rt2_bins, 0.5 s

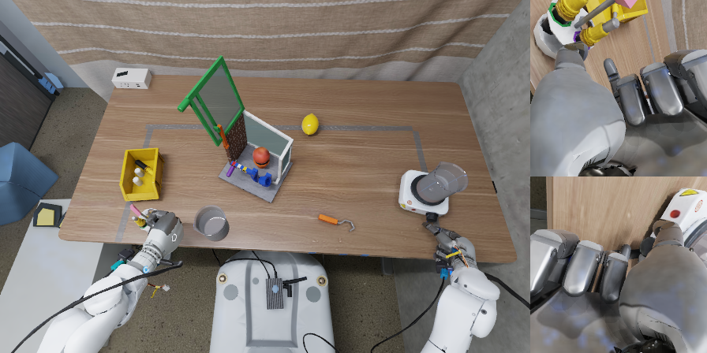R 360 -494 32, 65 42 -63, 8 79 61, 43, tips -58 -136 238, -55 -189 239, -26 -143 137, -5 -145 133, 14 -152 126. L 349 332 105, 56 68 -47, 77 -64 0, 27, tips -60 150 217, -59 187 218, -29 154 120, -8 155 117, 11 162 110. Camera 146 2 863, 42 2 -91, 2 -100 -2

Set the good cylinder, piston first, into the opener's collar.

0 128 128 128 128 128 128 135 128 128 128 128 128 128 128 128 128 128 128 128 128 128 128 142 147 115 128 128 131 181 128 128 128 128 128 128 128 128 128 128 128 128 128 128 128
